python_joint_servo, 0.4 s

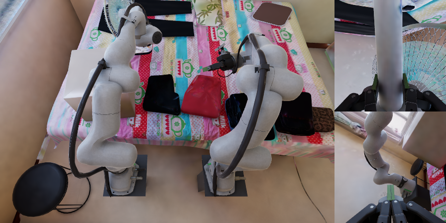R joints -10 25 -9 -108 66 56 -78, 471 -182 346, -38 92 9, 44 26 -86, 0. L joints -4 49 -7 -66 91 144 79, 921 237 281, 81 44 -38, -48 88 -1, 43. Camera -195 35 1133, 45 -1 -89, 0 -100 1
right.servo_j([-0.176, 0.442, -0.152, -1.881, 1.154, 0.971, -1.361])
right.gripper.move(0.000)
left.servo_j([-0.073, 0.856, -0.116, -1.153, 1.592, 2.517, 1.385])
left.gripper.move(0.043)

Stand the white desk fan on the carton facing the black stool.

left.servo_j([-0.030, 0.692, -0.169, -1.184, 1.403, 2.408, 1.609])
left.gripper.move(0.003)
